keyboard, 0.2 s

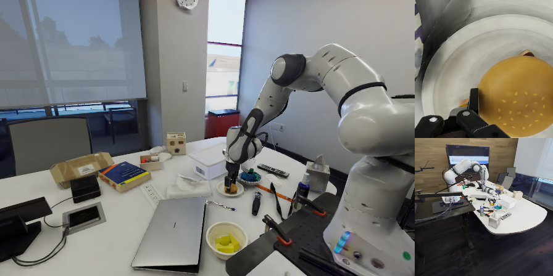R 150 631 942, 1 100 0, -48 1 -88, 72. Camera 657, 1 35 94, 100 -3 0

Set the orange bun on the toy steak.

> z16
